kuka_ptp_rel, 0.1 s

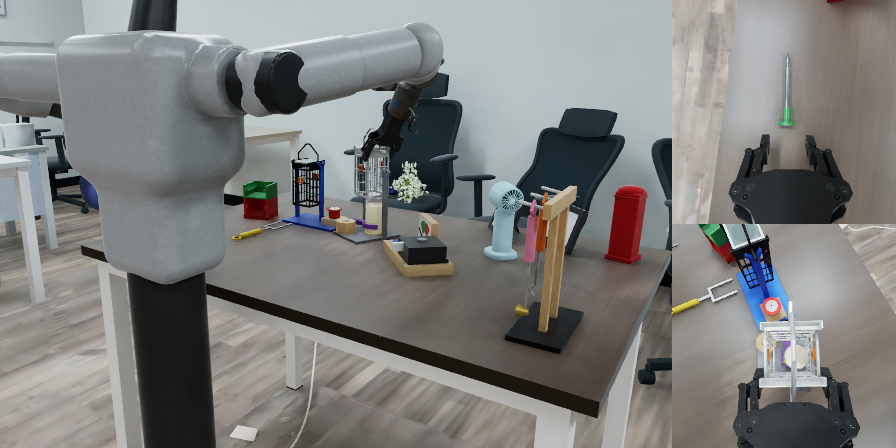R joints 100 16 -107 -46 67 37 50, 623 -36 215, 24 53 -82, 91 -42 0, 67. L joints -80 103 106 -123 -106 30 31, 350 422 60, 50 5 -86, 11 -99 1, 43. Camera -606 -781 417, 79 56 -26, 58 -81 0

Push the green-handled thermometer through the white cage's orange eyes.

R: PTP_REL {A1 -0.25, A2 -0.65, A3 -0.25, A4 1.57, A5 -0.30, A6 -0.58, A7 0.87}
R: GRIP(25.6)
L: GRIP(42.3)
